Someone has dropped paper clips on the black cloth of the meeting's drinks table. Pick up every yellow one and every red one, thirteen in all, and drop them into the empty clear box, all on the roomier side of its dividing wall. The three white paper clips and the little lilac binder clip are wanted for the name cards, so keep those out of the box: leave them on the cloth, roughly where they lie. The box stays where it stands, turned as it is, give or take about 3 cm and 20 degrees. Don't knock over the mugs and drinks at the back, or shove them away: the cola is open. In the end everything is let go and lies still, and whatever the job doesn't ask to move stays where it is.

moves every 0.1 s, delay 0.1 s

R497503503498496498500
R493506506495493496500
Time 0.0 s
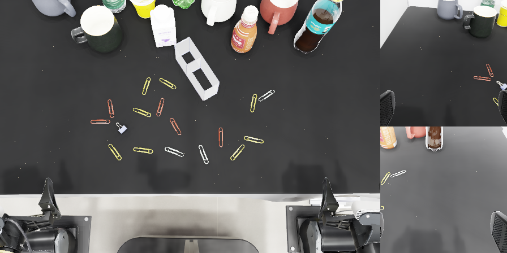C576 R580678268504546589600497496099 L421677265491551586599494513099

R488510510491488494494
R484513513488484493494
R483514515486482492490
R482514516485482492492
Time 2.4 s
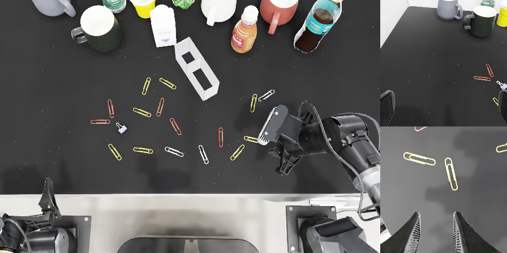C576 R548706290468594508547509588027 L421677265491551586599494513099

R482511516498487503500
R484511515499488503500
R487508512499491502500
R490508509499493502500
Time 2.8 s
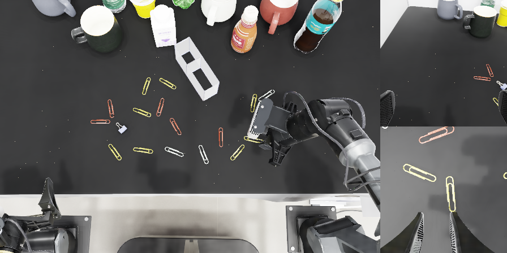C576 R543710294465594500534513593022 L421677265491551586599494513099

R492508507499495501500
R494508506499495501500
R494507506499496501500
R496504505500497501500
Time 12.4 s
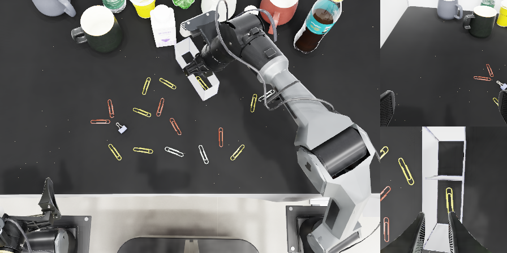C576 R509701336470594515585519550019 L421677265491551586599494513099

R504492486499508500500
R508492474497511499500
R510494465496512498500
R511500461496513498500
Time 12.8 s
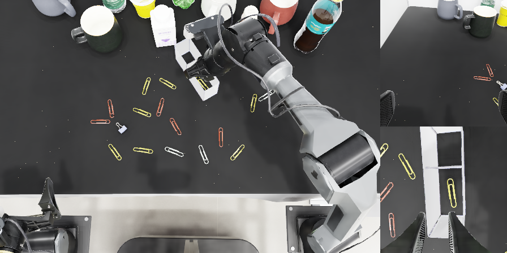C576 R510699331472595516589520541019 L421677265491551586599494513099

R512506460496514498500
R512511461496514498500
R512513462496514498500
R512515463497514499500
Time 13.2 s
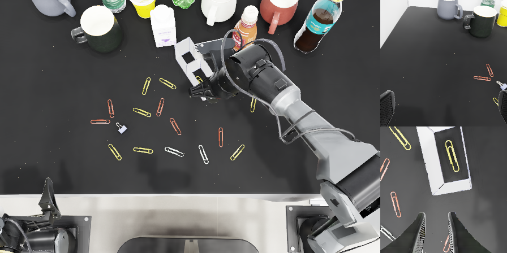C576 R514701318477596515595519526019 L421677265491551586599494513099

R512517463497514499500
R511519466497514499500
R510519469497513498500
R507515477498509499500
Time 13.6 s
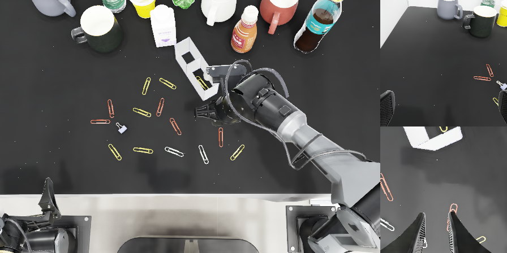C576 R518706307481597515598518509019 L421677265491551586599494513099

R506515483498507499500
R505514487499506499500
R505514488499505499500
R504512490499504499500
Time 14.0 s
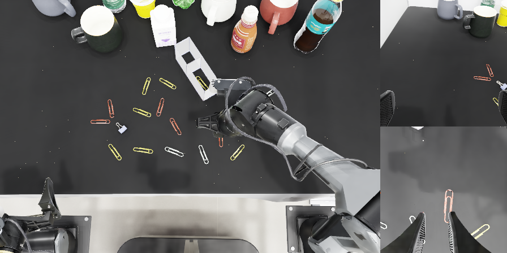C576 R520711301483598515599517500019 L421677265491551586599494513099

R504509492499503499500
R503508494
R503509496
R502510496
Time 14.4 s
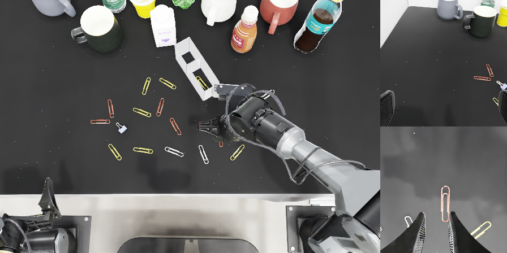C576 R520714300484598515599517496020 L421677265491551586599494513099

R502511497499500499500
R503511496
R503510496
R503508496
